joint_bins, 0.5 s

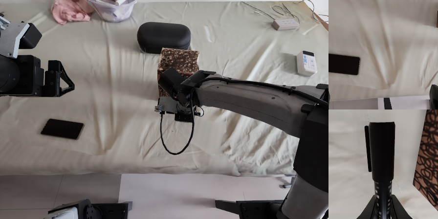R joints 42 119 88 -49 14 -41, 347 -23 54, 28 -7 -96, 95 -13 29, 14. L joints 12 78 97 -83 7 11, 279 318 313, 46 -3 -89, -2 -100 2, 98. Camera 67 60 572, 49 -1 -87, -2 -100 0

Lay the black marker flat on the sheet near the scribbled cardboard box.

130 131 131 128 128 128 22 128 128 128 128 128 128 255
